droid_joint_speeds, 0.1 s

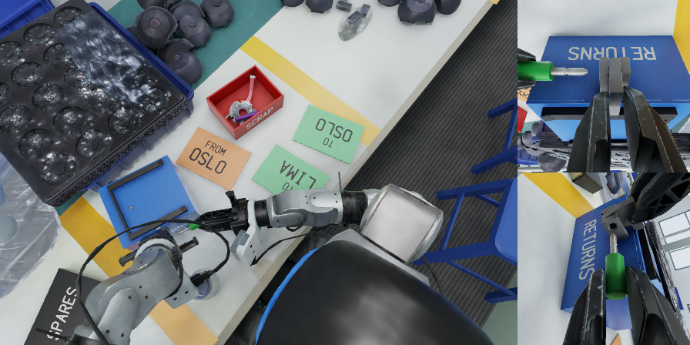R joints 5 -24 31 -23 -50 -5 11, 246 -6 73, 72 67 -18, 42 -22 88, 13. L joints -96 60 -88 -21 39 -35 -54, 280 54 98, 39 -19 -90, 43 90 0, 8. Camera 102 10 690, 18 -25 -95, -82 -57 0

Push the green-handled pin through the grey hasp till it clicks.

[-0.07, 0.13, 0.07, 0.02, -0.08, 0.09, 0.06, 1.00, 0.00, 0.00, 0.00, 0.00, 0.00, 0.00, 0.00, 1.00]
